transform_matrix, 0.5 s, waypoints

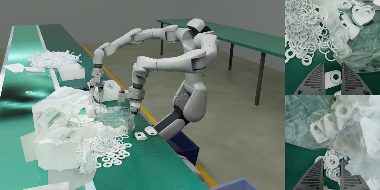R 585 -289 31, 16 19 -97, 97 -22 12, 54. L 499 215 55, 17 -5 -98, -32 -95 -1, 54. Camera 968 1682 810, -33 -88 -34, -94 35 0
right matrix: 0.190 0.969 0.160 0.585 0.958 -0.219 0.186 -0.289 0.215 0.117 -0.970 0.031; gripper: 0.054
left matrix: 0.932 -0.321 0.169 0.499 -0.316 -0.947 -0.051 0.215 0.176 -0.006 -0.984 0.055; gripper: 0.054

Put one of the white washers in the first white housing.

right matrix: 0.191 0.969 0.159 0.584 0.958 -0.219 0.186 -0.289 0.215 0.116 -0.970 0.031; gripper: 0.053
left matrix: 0.981 0.093 0.170 0.530 0.088 -0.995 0.035 0.208 0.173 -0.019 -0.985 0.063; gripper: 0.053
